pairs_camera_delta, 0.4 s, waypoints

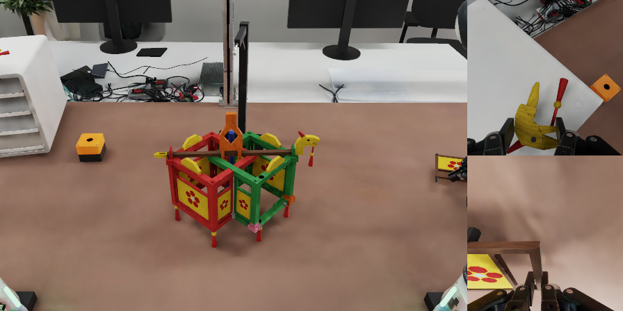R 661 62 1218, -57 48 67, -37 57 -73, 9. L -745 -302 1193, 25 47 84, 83 34 -44, 49. Camera 817, 1 -81 -59

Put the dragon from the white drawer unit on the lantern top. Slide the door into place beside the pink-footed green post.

R: position x=-5 y=+1 z=-9 rotation rx=-1.6 ry=+0.0 rz=+0.1 grip=-9 | L: position x=+7 y=-2 z=+1 rotation rx=+0.8 ry=+1.0 rz=-2.0 grip=-40
